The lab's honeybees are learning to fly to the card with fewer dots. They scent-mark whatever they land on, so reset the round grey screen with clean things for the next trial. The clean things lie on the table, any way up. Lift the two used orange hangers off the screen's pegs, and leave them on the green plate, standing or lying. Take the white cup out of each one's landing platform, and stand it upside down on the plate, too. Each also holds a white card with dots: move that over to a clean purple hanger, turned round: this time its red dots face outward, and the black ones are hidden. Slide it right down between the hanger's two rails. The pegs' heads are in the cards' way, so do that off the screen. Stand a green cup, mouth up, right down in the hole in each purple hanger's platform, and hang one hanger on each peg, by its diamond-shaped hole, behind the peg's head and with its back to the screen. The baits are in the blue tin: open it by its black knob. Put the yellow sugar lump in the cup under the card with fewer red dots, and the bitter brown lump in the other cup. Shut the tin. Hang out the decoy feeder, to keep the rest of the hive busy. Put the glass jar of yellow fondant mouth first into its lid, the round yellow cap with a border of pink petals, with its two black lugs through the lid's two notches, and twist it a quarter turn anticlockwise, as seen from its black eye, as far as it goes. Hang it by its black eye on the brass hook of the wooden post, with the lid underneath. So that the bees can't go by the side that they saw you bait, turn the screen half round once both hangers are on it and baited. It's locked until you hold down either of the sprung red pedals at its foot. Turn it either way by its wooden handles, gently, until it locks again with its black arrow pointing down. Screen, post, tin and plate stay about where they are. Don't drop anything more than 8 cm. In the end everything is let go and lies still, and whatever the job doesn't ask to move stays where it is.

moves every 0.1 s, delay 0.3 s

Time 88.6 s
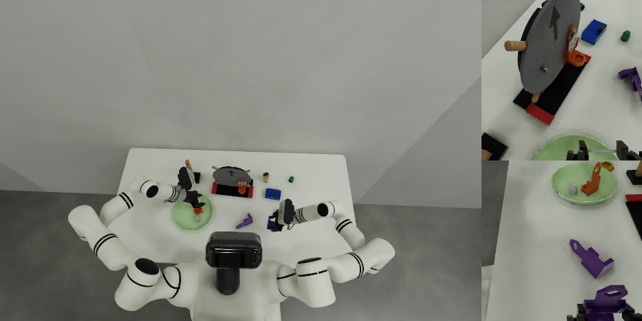C560 R527809343443582509517501598045e602728293 L462790362546587516533500405037e389706313

R459502507502501501490 L559487482500521500490e539496531
R472502505 L560491482500521500490
R480501503501500500490 L559495481500521500490
R491501502 L547504484499518500490
R497501500 L535513487499514500490
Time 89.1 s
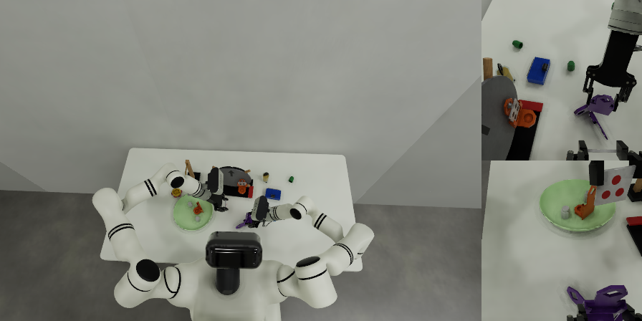C560 R505810348444582513522499597045e594733304 L490782354549587498496500400037e404706326

L516521493499507500490
L505524496
L498525499
L499522498
L500515499
